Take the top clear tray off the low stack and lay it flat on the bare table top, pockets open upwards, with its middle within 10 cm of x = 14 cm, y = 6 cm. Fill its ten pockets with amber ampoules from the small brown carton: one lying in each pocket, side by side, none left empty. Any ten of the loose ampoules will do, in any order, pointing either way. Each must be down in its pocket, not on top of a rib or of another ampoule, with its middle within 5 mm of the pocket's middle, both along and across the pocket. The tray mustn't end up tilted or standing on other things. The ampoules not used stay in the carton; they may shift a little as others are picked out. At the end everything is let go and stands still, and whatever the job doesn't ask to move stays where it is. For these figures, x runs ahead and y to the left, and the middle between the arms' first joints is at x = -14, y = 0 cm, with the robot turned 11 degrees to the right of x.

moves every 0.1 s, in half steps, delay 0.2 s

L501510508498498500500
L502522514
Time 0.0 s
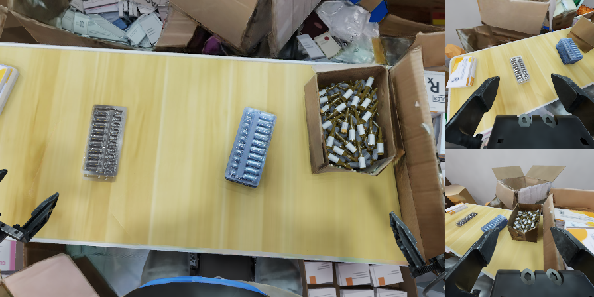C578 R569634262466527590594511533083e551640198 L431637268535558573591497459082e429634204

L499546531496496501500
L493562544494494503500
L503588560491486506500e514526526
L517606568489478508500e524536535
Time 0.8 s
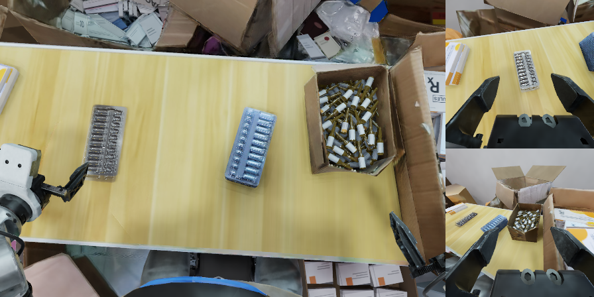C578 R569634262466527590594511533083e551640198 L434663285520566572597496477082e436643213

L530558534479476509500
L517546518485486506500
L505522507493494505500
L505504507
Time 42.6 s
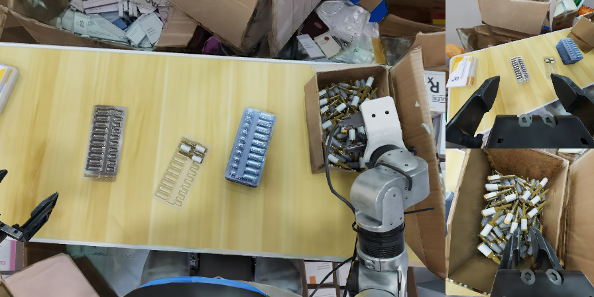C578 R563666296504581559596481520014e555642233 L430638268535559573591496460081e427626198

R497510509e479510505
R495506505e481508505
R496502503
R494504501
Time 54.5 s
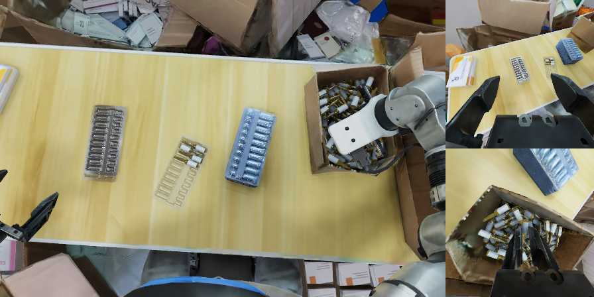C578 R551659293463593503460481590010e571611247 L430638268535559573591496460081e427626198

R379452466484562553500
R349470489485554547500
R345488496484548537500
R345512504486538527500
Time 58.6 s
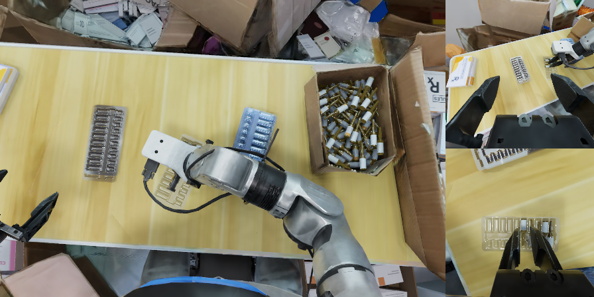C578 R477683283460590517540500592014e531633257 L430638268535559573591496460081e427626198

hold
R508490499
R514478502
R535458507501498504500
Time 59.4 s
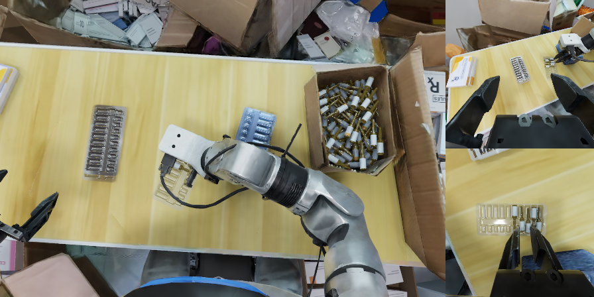C578 R493675286461590518541499591014e545628258 L430638268535559573591496460081e427626198

R602416516505502517500
R606412518507514517500
R610416515507520517500
R616424514509532517500
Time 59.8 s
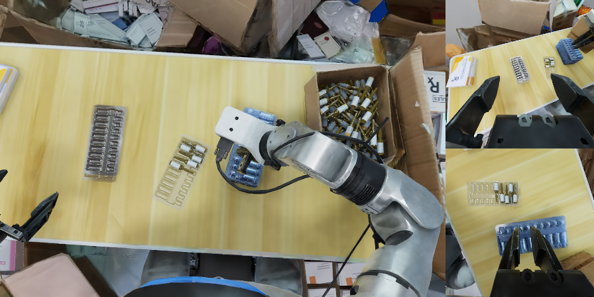C578 R515664290457588522546500589014e564619252 L430638268535559573591496460081e427626198

R624430517513542516500
R624448515515556516500
R624460519516568514500
R604472520513576508500e516516435
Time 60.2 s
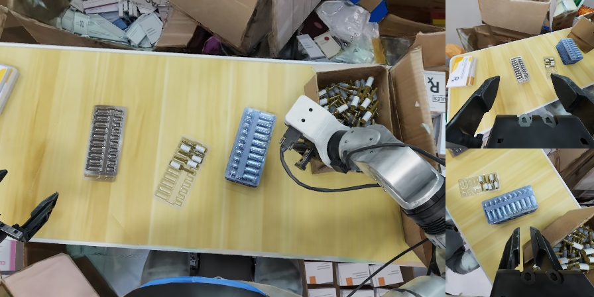C578 R536657289459585533565502576014e575613240 L430638268535559573591496460081e427626198

R600482521510582498500e502536459
R577492510499582496500
R569496501493582493500
R548508495488570498500
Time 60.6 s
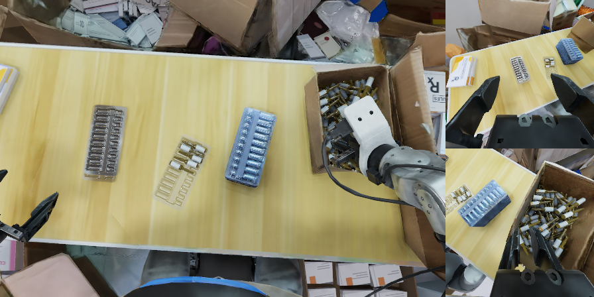C578 R552657291481583552594501533014e577617231 L430638268535559573591496460081e427626198

R537512492488560500500
R524516498492542499500e498506500
R512522502494528501500
R508516501496514501500
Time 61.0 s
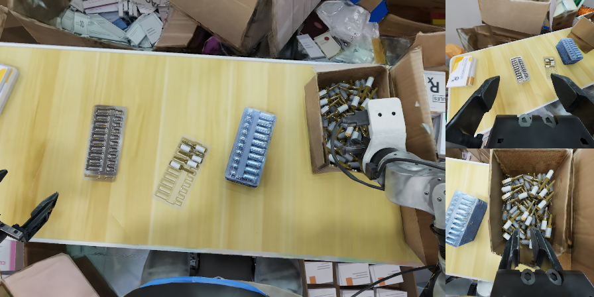C578 R557660290499587549600500502014e575622231 L430638268535559573591496460081e427626198

R507504503500508500500
R507496503
R507494503
R505496503
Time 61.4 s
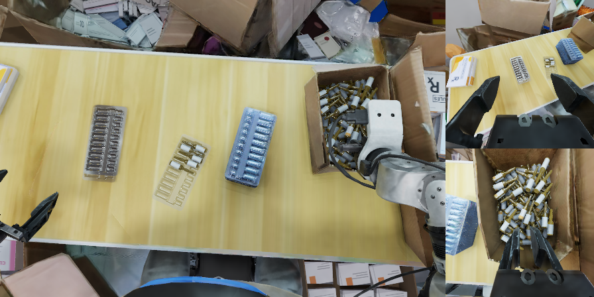C578 R558662290501587548600500498014e575622231 L430638268535559573591496460081e427626198

R504496501
R505496503
R503496504
R502496502
R502496502
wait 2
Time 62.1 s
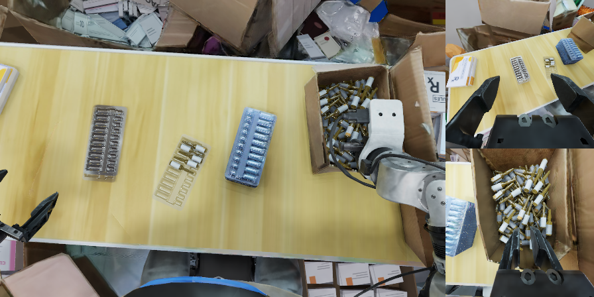C578 R558661290501587549600500497014e575622231 L430638268535559573591496460081e427626198

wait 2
R500502502500510500500
R500504502500520500500
R497510505500534502500
R494516503498540502500
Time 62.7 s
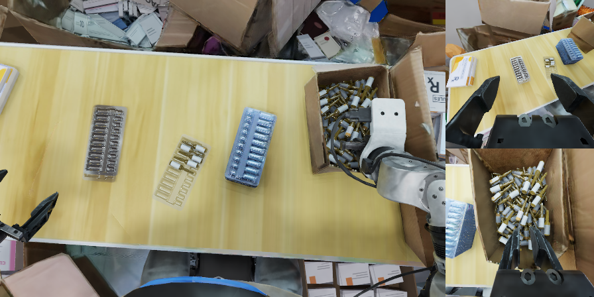C578 R559661291506587549599499489014e572625232 L430638268535559573591496460081e427626198

R497522509498538502500
R506522511498532500500
R512520510499520496500
R506524509500510498500
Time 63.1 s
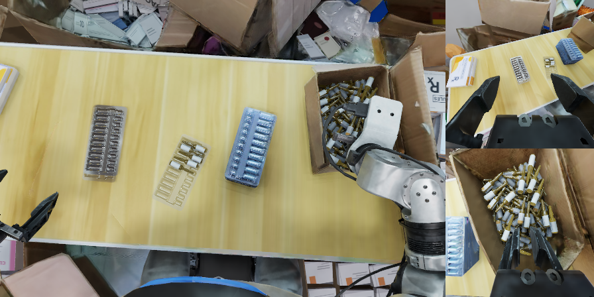C578 R558664292514587547595502468014e568631233 L430638268535559573591496460081e427626198

R503518506
R499516504
R494510503
R494506503
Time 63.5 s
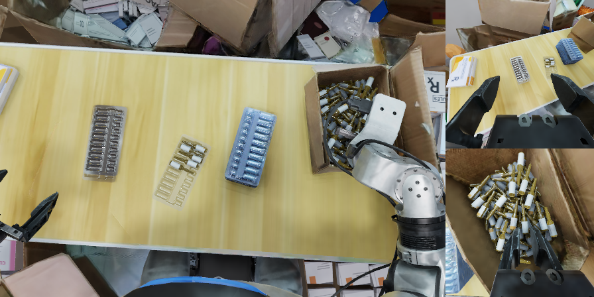C578 R560667293517587546594500465014e567633234 L430638268535559573591496460081e427626198

R492504501500498500492
R492504499500498500492e490508502
R492504499
R494504499
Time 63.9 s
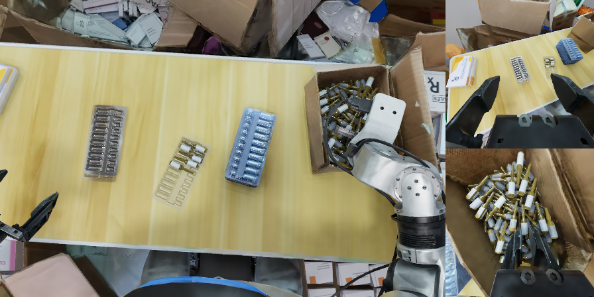C578 R560667294517587546593501464009e566633234 L430638268535559573591496460081e427626198

R495504497
R495504497
R494490499502496498500
R492476501504496497500
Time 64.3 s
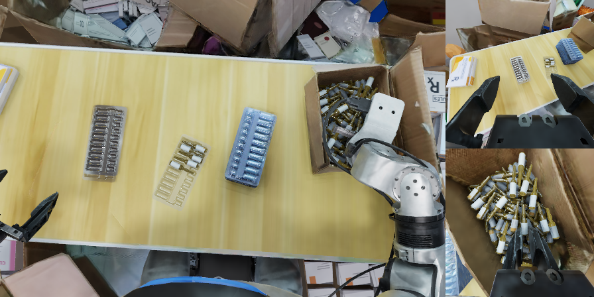C578 R560667294517587546594501465009e566633234 L430638268535559573591496460081e427626198

R476456516517486493500
R462440530531476489500
R434432541545460487500
R412432544548448486500
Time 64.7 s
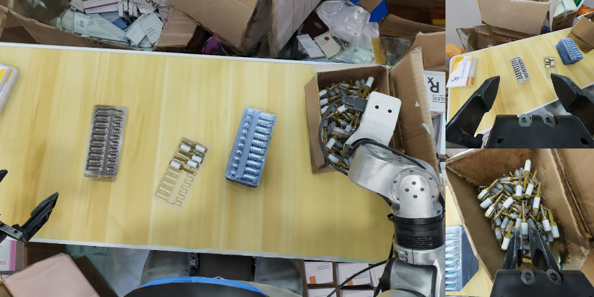C578 R555661296515581557597499475009e565634235 L430638268535559573591496460081e427626198

R382440525537436490500
R365450503523430490500
R353482477505430493500
R350510459493432493500
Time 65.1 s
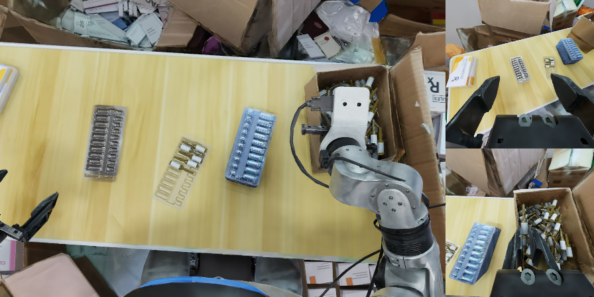C578 R539652301498567574600496506009e563634237 L430638268535559573591496460081e427626198

R354544448486436490500
R362562447486440488500
R376578445487442484500
R384582443489442481500
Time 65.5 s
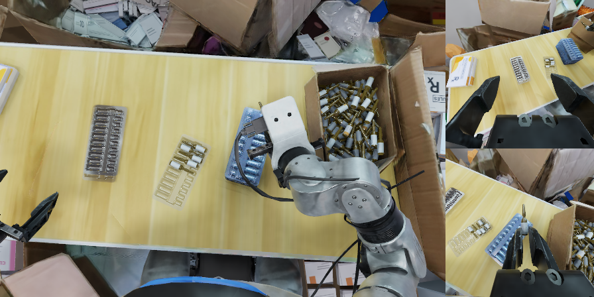C578 R510657292470572562587494549009e556636244 L430638268535559573591496460081e427626198

R395576438488436476500e460494539
R402568432488430474500e457482551
R421556435488436476500
R438550441488446478500
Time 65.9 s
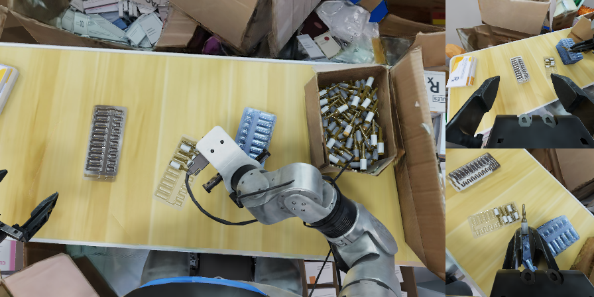C578 R492669282460581543560488579009e548636250 L430638268535559573591496460081e427626198

R460540462491464483500
R474534478496476488500
R487522492499490494500
R490506500
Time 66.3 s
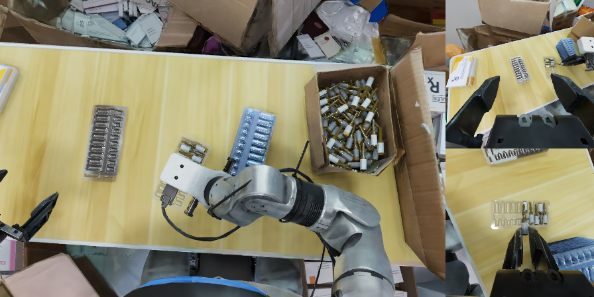C578 R486676275460586531541487590009e543634255 L430638268535559573591496460081e427626198

R490498504e497492509
R493494505e499492508
R492496501
R494496501
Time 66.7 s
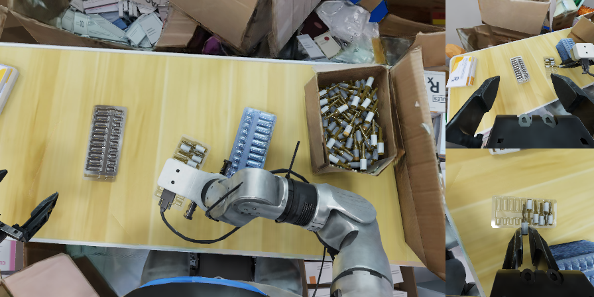C578 R484677275460587530539486591009e542634256 L430638268535559573591496460081e427626198

R496498503
hold
hold
hold
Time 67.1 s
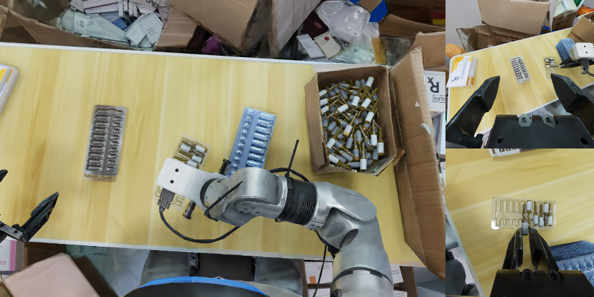C578 R485677275461587531540486591009e542633256 L430638268535559573591496460081e427626198

hold
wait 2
R494504503
R489510508
R485520508
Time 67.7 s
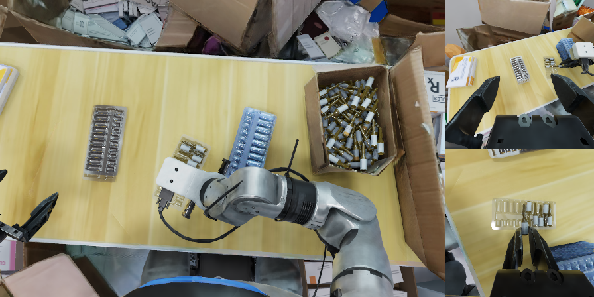C578 R484677275460586531540487591009e542633256 L430638268535559573591496460081e427626198

R489528510
R493530509
R497526507
R497518505
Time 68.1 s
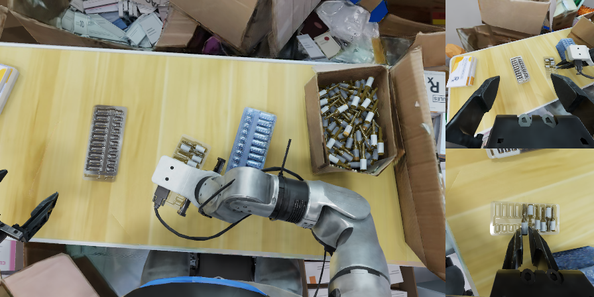C578 R482681276460587530540487591009e540633256 L430638268535559573591496460081e427626198

R498514502
R500510502
R500506502
R502502500500498500506
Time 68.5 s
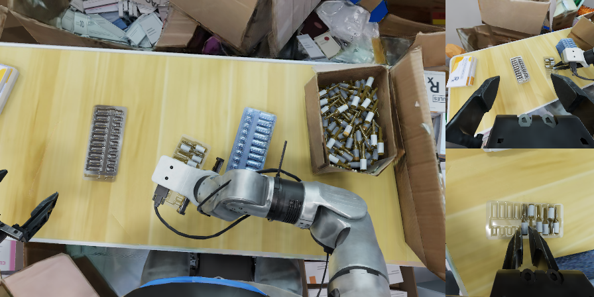C578 R481683277460586531540486590009e540633256 L430638268535559573591496460081e427626198

R500502500500498500506
R500502500500498500505
hold
hold
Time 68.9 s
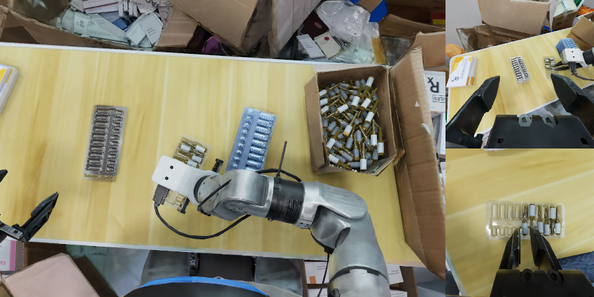C578 R481683277460586530540487591014e540633256 L430638268535559573591496460081e427626198

hold
R507488503502502500500
R509474505500506500500
R525452514501520504500
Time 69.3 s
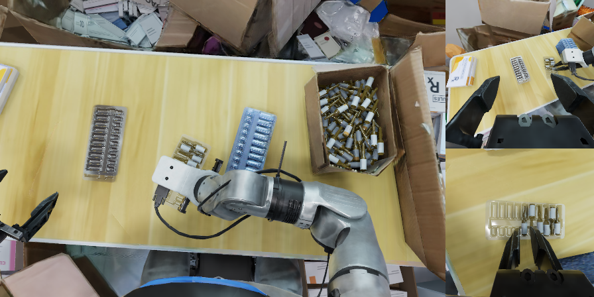C578 R481683277460586530539487591014e540633256 L430638268535559573591496460081e427626198

R543442526499534506500
R565430540502552512500
R583426554502564514500
R601422561505568517500
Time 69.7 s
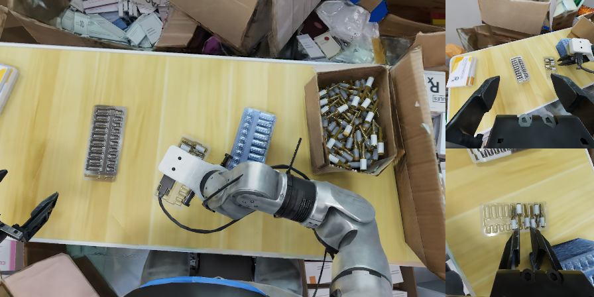C578 R490673283466584541560486579014e545634254 L430638268535559573591496460081e427626198

R609422562507564519500
R617428561509560519500
R616434557511558520500e567476477
R620444558513562520500e558480473
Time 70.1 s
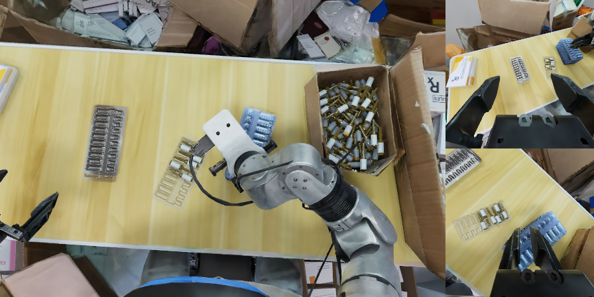C578 R507662293477580555584488553014e552634250 L430638268535559573591496460081e427626198

R622450558517566518500
R626464553513572516500
R638474551510576511500
R639496533496578511500
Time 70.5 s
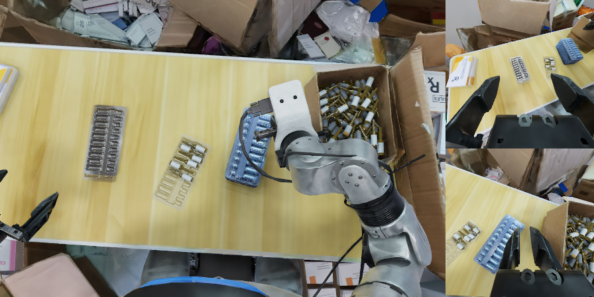C578 R531654304496573568599495511014e561632246 L430638268535559573591496460081e427626198

R636512517485576510500
R613530500478564512500
R594540491476552512500e496504501
R562538492483534511500e492508501
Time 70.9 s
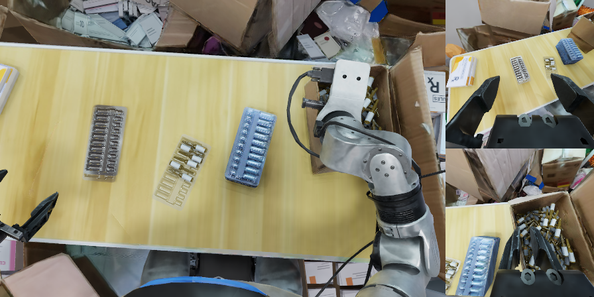C578 R550655308518577561596498474014e562631245 L430638268535559573591496460081e427626198

R540534498489520506500
R524520498496510501500
R512512498
R504502499
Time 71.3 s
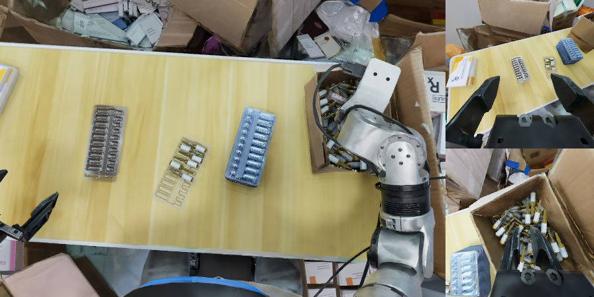C578 R558661307523583551591500459014e561632245 L430638268535559573591496460081e427626198

R504500497
hold
hold
hold
hold
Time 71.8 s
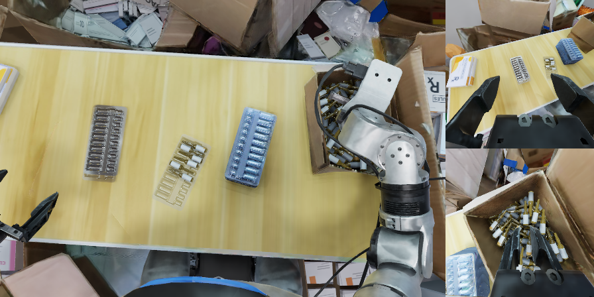C578 R558662307524583551591500458014e561632244 L430638268535559573591496460081e427626198

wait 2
R503506506
R508512511500498500500
R513522516
R513524520
R511522520
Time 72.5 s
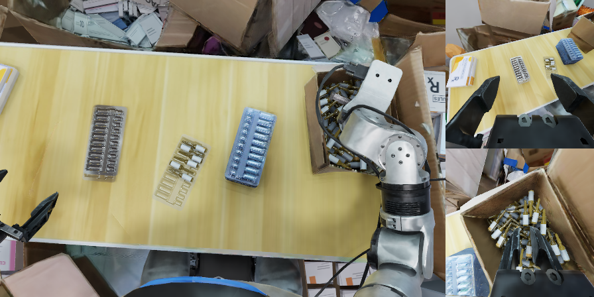C578 R559664308522583551591501459014e561632245 L430638268535559573591496460081e427626198

R509520517500498498500
R506514513
R504510510
R503502508
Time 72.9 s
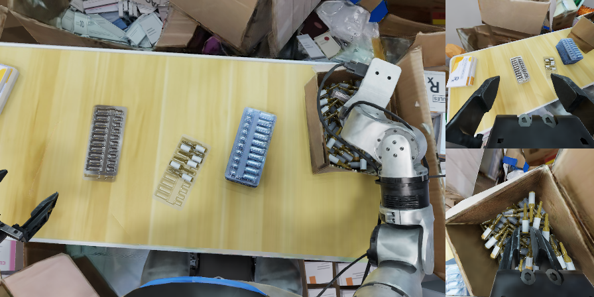C578 R560667310522583551592501460014e561631246 L430638268535559573591496460081e427626198

R503502504
R502502502498500498492
R502502502498500498492
hold
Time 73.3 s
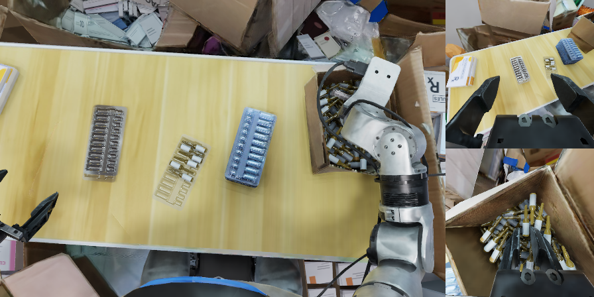C578 R561668311522583552591501459010e561631246 L430638268535559573591496460081e427626198

hold
hold
hold
R496488499500496498500
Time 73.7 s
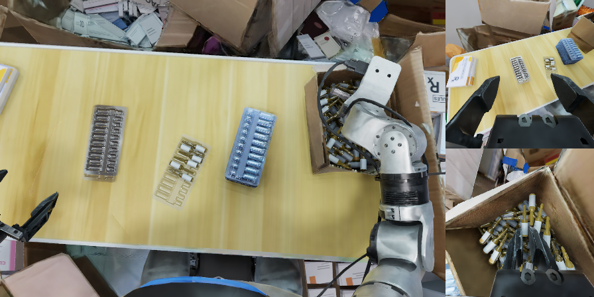C578 R561668311523583551591500459009e561631247 L430638268535559573591496460081e427626198

R491474497502494498500
R471450494508478497500
R451428498514466498500
R422426490515446496500
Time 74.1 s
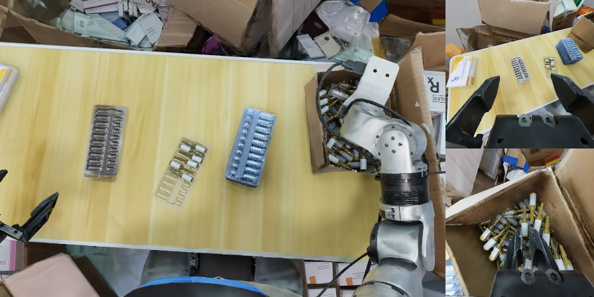C578 R558663311520582554594498467009e562630246 L430638268535559573591496460081e427626198

R398434482515432496500
R376454471515422496500e498504498
R362478459512418496500e492508501
R356506446505422495500
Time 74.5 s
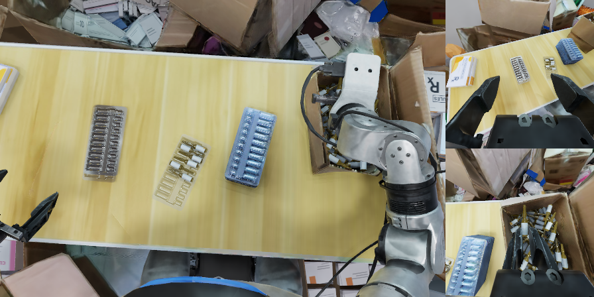C578 R545654308503577564600496499009e563629246 L430638268535559573591496460081e427626198

R363528439503428491500
R364546432499434492500
R373554429499438492500e474518504
R378560422496440490500e473514508
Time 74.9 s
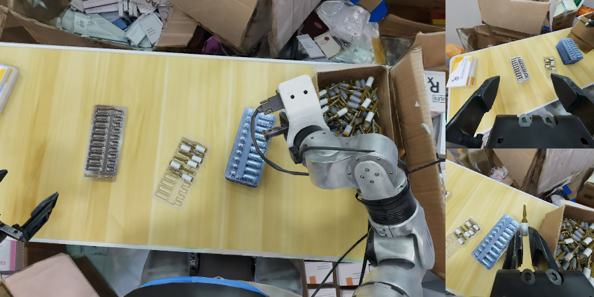C578 R517658297474576559588494547009e559632247 L430638268535559573591496460081e427626198

R378560420496440488500
R379554416496438488500
R385552413496438485500
R409550421495446483500
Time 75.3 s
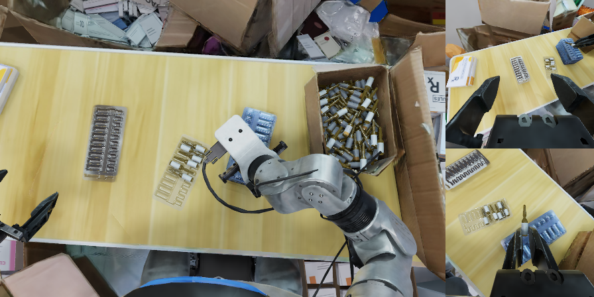C578 R498666285461579547568491573009e553635249 L430638268535559573591496460081e427626198

R422548431498452484500
R448542453498468488500
R465536471499480494500
R480520487500492498500e491496507
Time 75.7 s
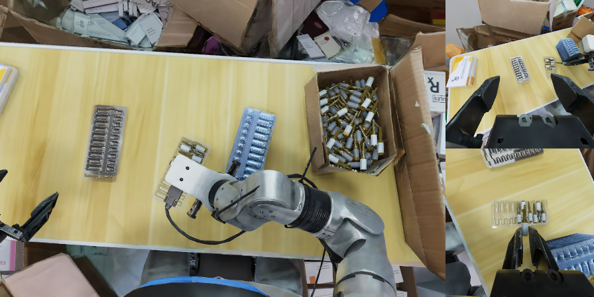C578 R485675273457585532541487590009e544635253 L430638268535559573591496460081e427626198

R487506496
R490498498
R491496495
R493496497
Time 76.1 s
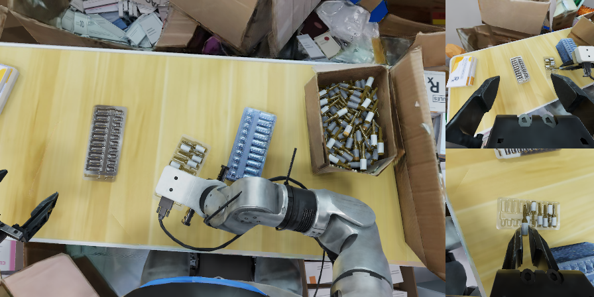C578 R484678272458585531538485591009e543635254 L430638268535559573591496460081e427626198

R491496497
R494496499
R494496499
R496498499
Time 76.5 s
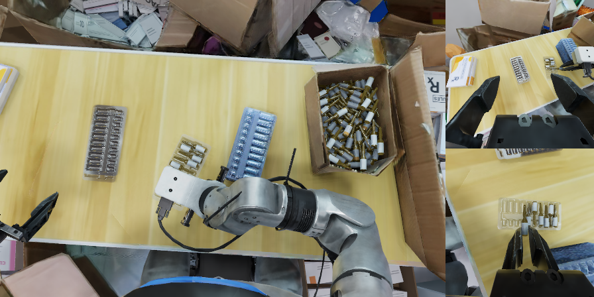C578 R483677272457585531539486591009e543635254 L430638268535559573591496460081e427626198

hold
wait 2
R493504505500502502500
R487508508
R485520510500504500500
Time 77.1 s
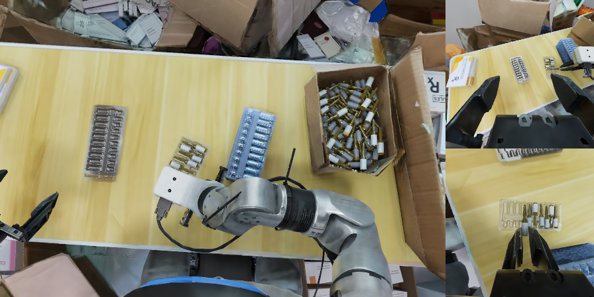C578 R482677272457584531540487591009e542635254 L430638268535559573591496460081e427626198

R490528512
R493528509
R497526507
R497518505
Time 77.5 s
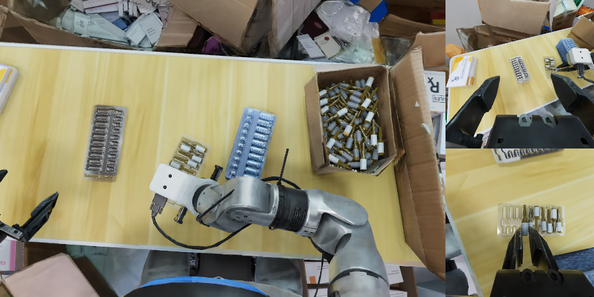C578 R480681274457585532541487590009e540636254 L430638268535559573591496460081e427626198

R498514502
R498508502
R500504500
R500502500500500500506
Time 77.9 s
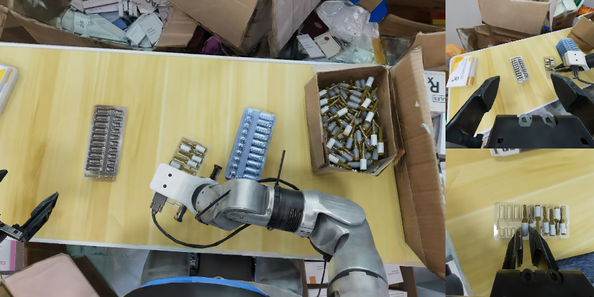C578 R480683274457585532542487590009e540636254 L430638268535559573591496460081e427626198

R500502500502500500506
R500502500500500500505
hold
hold
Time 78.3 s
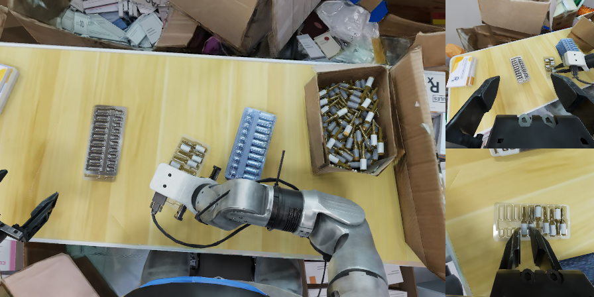C578 R480683274457584533542486590014e540636254 L430638268535559573591496460081e427626198

hold
R506488501
R512474502500504502500
R538452512499516508500
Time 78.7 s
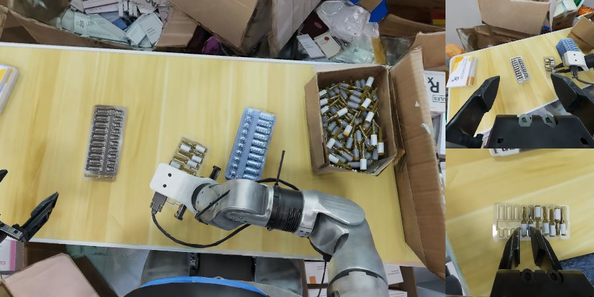C578 R480683275458584533542486590014e542636253 L430638268535559573591496460081e427626198

R560440523501530516500
R591428536501546522500
R604418544504556528500
R617410550508564527500
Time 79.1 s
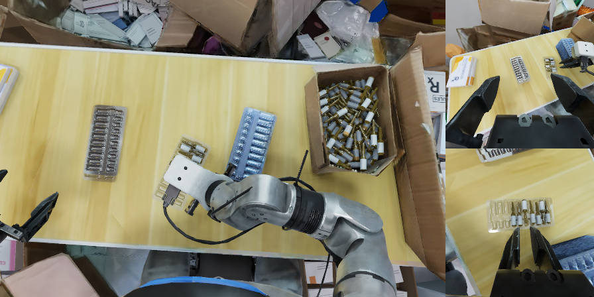C578 R492674279459581541560490579014e551635248 L430638268535559573591496460081e427626198

R620406552510568527500
R622408554512574524500e546496444
R628416553512578522500e537496450
R633434550511582520500
